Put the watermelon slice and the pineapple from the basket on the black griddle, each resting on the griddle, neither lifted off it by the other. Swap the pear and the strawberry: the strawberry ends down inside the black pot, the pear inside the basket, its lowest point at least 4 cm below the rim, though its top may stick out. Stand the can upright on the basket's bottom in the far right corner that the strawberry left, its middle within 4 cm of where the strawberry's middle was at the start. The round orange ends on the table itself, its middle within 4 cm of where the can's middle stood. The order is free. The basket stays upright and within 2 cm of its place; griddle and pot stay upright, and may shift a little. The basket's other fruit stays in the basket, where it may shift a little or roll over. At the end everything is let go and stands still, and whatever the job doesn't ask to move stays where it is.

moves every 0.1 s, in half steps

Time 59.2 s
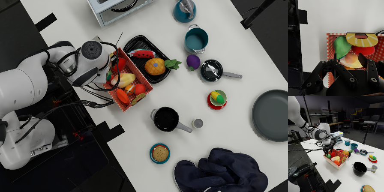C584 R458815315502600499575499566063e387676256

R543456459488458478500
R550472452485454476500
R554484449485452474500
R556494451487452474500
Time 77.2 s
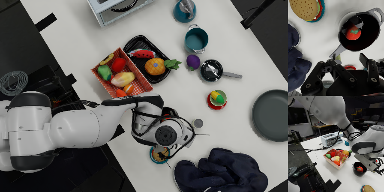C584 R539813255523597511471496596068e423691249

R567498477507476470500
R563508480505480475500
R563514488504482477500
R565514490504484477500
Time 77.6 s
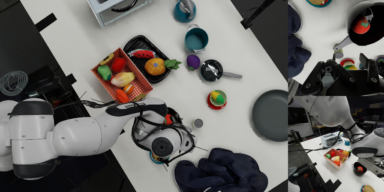C584 R546811253534592519458497591068e425692244

R565516490504486479500
R557516489503490483500
R553518490503492485500
R550520493504494487500
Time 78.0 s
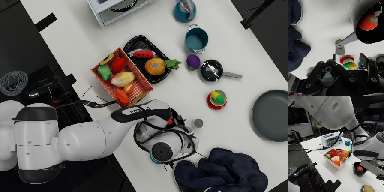C584 R550812252539589523453498588068e427694241

R548520495504494487500
R548522495503494485500
R546522494503494485500
R539520493502498489500
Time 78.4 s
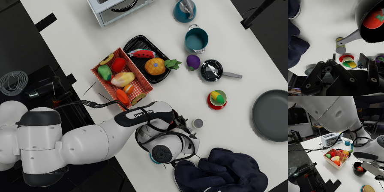C584 R552814252542587526449499586068e429696238

R535516492501500492500
R531512492501502494500
R530508495501502494500
R527508493
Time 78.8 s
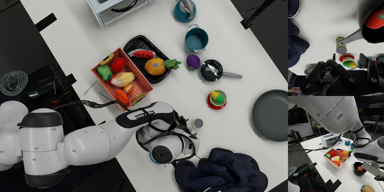C584 R553814252542587526449499586068e430697238

R527510491
R523510492
R517510495
R512506498
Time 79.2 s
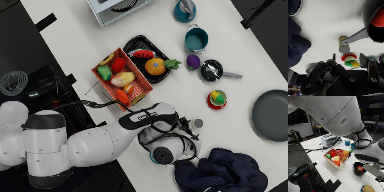C584 R556815251544586526450500586068e432699236

R504500501
R500498502
R496496503
R496496501
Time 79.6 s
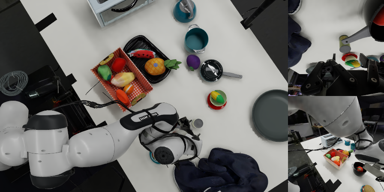C584 R557816251545586526450500586068e433699236

R494498501
R494498499
R494498499
R494498499
R494498499
R494498499
R494498499
R494498499
R494498499
R494498499
R494498499
R496500499
hold
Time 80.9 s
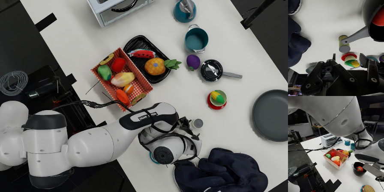C584 R557815252545586526449500586068e432699236

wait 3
R513524506
R523544514
R523548514
R534558518
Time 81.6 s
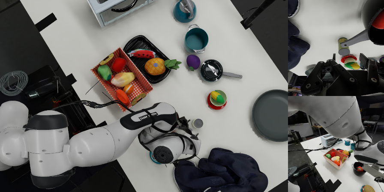C584 R556819252544586526450500586068e433700236

R542556521
R549552522
R544540518
R543536514
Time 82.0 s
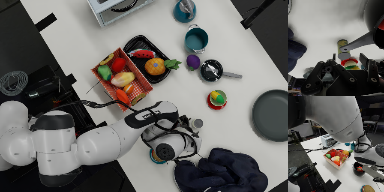C584 R558824254543586526450499586068e437704236

R541532513
R539530511
R536528510
R534530510
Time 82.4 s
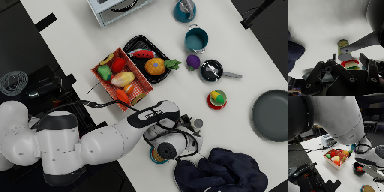C584 R560827255544586527450499587068e439707237

R534530510
R534530510
R534528508
R530524507
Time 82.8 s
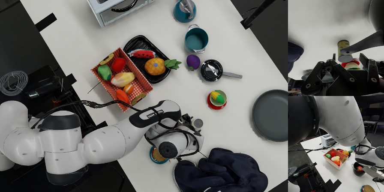C584 R561829256544586527450498587068e440708237

R527520505
R525516505
R525514504
R523514504
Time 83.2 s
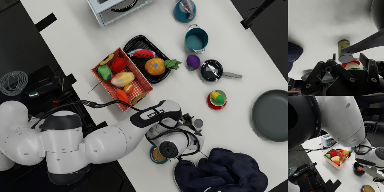C584 R562829256544586527450499586068e441710237

R521514502
R514512501498500500460
R508508501498500500460
R504502499500502500460
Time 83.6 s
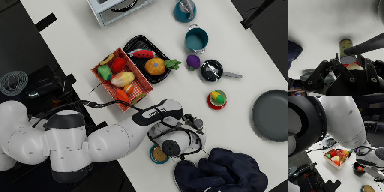C584 R564832256544586526448501586055e443712237

R500498500502502502460
R498496498502502502460
R496496499502502502460
R494496499500500502460
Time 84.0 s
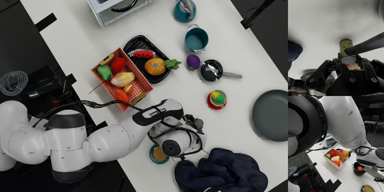C584 R565832256545586526449501586043e443713238

R494498499500500502460
R494498499
R494498501
R494498501
R494498501
R494498501
R494498501
R494496501
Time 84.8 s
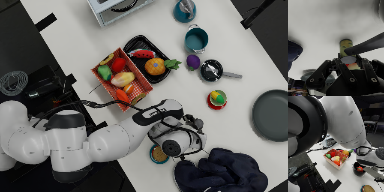C584 R565832256544586526449500586043e443713238

R496496501
R496496499
R496498499
R496498499
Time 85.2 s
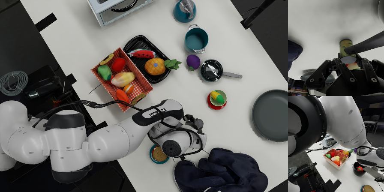C584 R565831256544586526449500586043e443712238

R496500501
R496500501
hold
hold
hold
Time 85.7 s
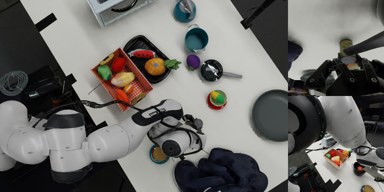C584 R564831256544586526449500586043e443712238

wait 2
R502478500
R502454500
R496420503500506500490
R491396504500510500490
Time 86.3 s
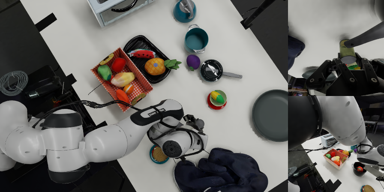C584 R565825256545586526451500587043e440708239

R469374518500518500490
R449362530500524500490
R421366545498526502490
R398374555498528502490
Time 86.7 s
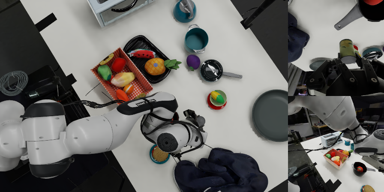C584 R561806260548585520461500592043e430696245

R392400554498526502490
R393424550500524500490
R402442542500522500490
R428462530500516498490
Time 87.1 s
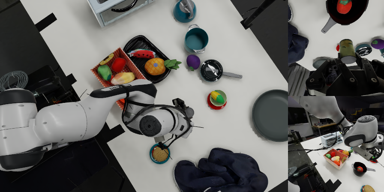C584 R546793268548587515472499596043e415685251

R434468530497514496490
R436468536497514494490
R431466545499516494490
R443470543501512494490
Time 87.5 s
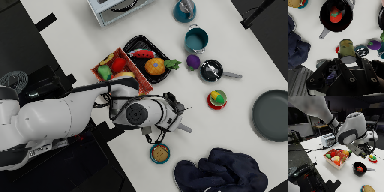C584 R537791271548587510479500598043e406681252

R439470546501512494490
R435470547501514494490
R430470552501516492490
R444474547503512493490
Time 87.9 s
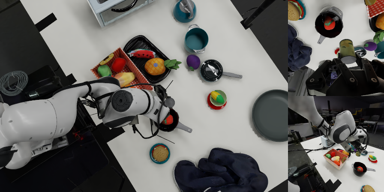C584 R526788278549587504488502599043e397678250

R440476550503512493490
R436478550503512495490
R429482554501514496490
R442482547502510498490
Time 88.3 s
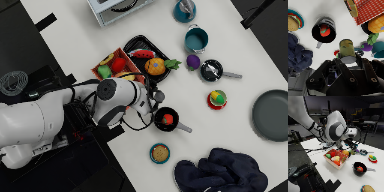C584 R515787284551586501496501600043e390676247

R438486550502512498490
R436490552502512498490
R429496558500514498490
R444494549500510498490
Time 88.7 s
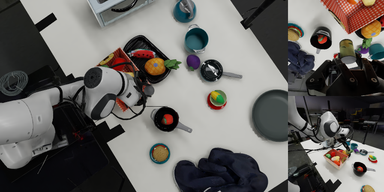C584 R505787290550586498504500600043e384675245

R444502547500512498490
R444512547499512496490
R438522550499514496490
R453518543500510498490
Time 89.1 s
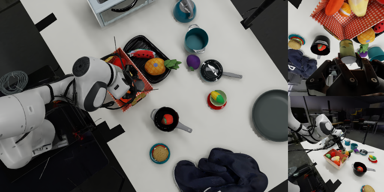C584 R494791296550586494511500599043e381675245

R468526534500510498490
R483530528500510498490
R489534527500508498490
R495536527500506498490
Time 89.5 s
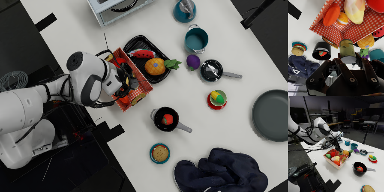C584 R489796298550586491518500598043e381675247

R501534526500504498490
R508530523
R514526520500502500490
R518522519
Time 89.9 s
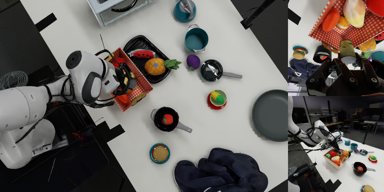C584 R487800298550586489521501598043e383675248

R520520521500502500490
R522518522
R525518524
R527512524
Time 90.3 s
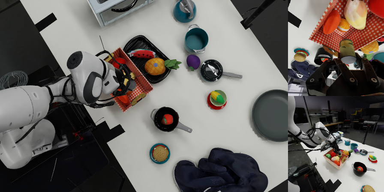C584 R487803297549586488523501597043e385675249

R527506526
R527502527
R525500528
R525500528
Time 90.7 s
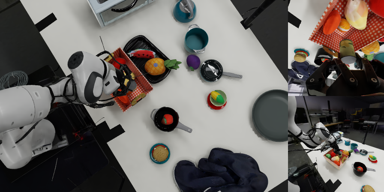C584 R487804297549586487523501597043e386675250

R523500526
R521500525
R515502517
R510504510
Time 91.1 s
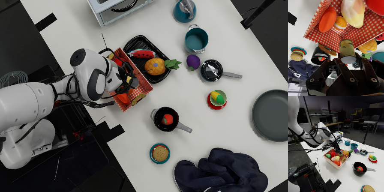C584 R490803300550586488522501598043e388676252

R503502504
hold
R496498501
R496496499
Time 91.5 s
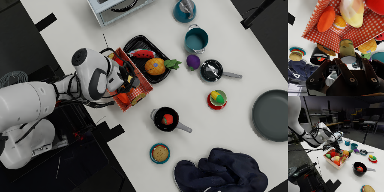C584 R490804301550586488522501598043e389676252

R496496499
R495498497
R495498497
R495498497
R495498497
R495498497
R495498497
R495498497
R497498496
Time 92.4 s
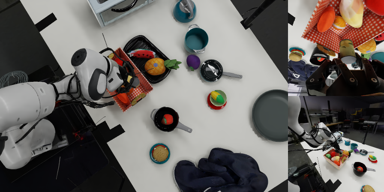C584 R490804301550586489521500598043e389676252

R497498496
hold
hold
hold
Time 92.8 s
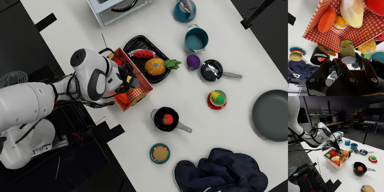C584 R490804300550586489521500598043e388676252

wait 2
R508522497500500498490
R513542494499500496490
R519558492501502494490
R521572494501504496490
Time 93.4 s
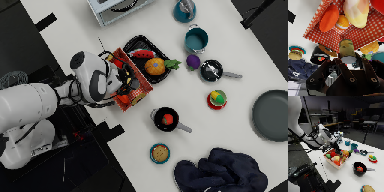C584 R490807298553584488519502598043e391676253

R524570500501506494490
R532564506502506491490
R536560510502506489490
R538558509502506489490
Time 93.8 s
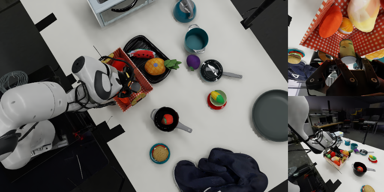C584 R491815297556582488519502598043e398679256

R536558508501506494490
R534558506501506496490
R530544507501506496490
R526542507502506500490
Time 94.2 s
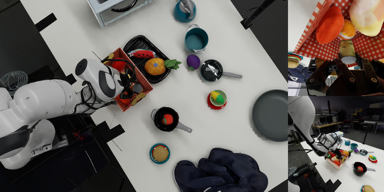C584 R493821296556582488519501598043e403681258

R522538508503506504490
R520536507503504506490
R518532507505504505490
R516530509505504505490
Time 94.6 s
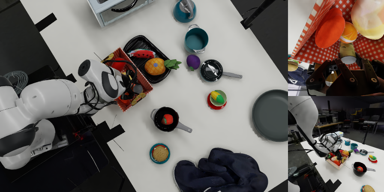C584 R494825296555583487520502598043e406682259

R516530509505504505490
R514530512503504508490
R514532510503504508490
R514528510503504508490
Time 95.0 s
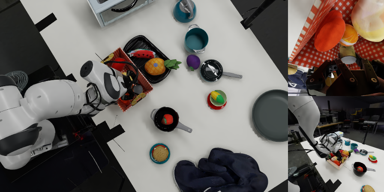C584 R494828295552584488521501598043e409684260

R514524510503502506490
R514518510
R514514510
R514512510
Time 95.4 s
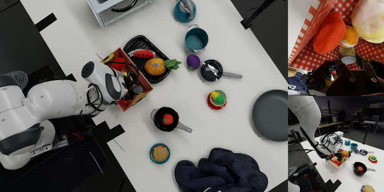C584 R494829296551585489521500598043e410684260

R514512510
R512512508
R509510506
R505506505
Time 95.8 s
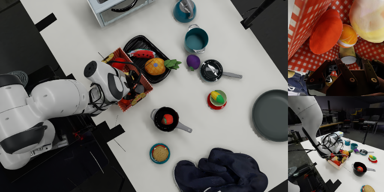C584 R495830296550586489521500598043e412685261

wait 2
R496496501
R496496499
R496496499
R496496499
R496496499
R496496499
R496496499
R496496499
R496496499
R498496498
R497498496
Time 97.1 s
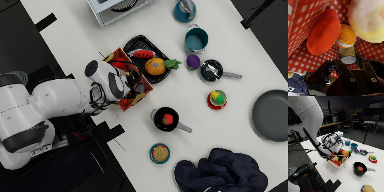C584 R496831297550586489521500598043e412686261

R497498496
R497498496
hold
hold
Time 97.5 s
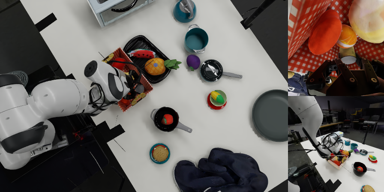C584 R495830297550586489521500598043e412686261

hold
R502500500500500500514
R502500500500500500508
R500500500500500500508
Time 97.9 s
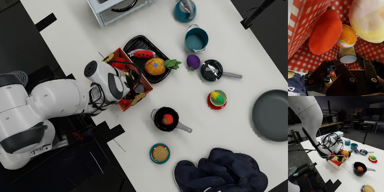C584 R495830297550586489521500598050e412685261

hold
R500498502
hold
R492486503
R485472505
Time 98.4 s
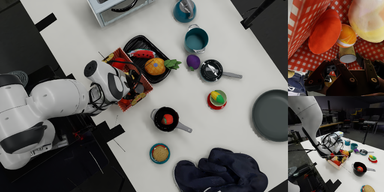C584 R495830297550586489522500598051e411685261

R472456505
R465444507
R456430506
R450418505
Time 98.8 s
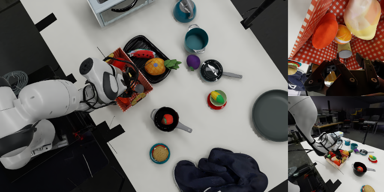C584 R491823299550586490522499598051e404681258

R456430502494494501500
R463444497491486504500
R472464491485474509500
R480480489482464513500
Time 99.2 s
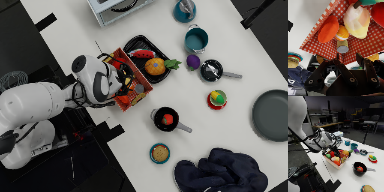C584 R486814300548587491514502599051e395678254

R484488493483458517500
R487490496483454519500
R489490496485452519500
R491490494485450519500
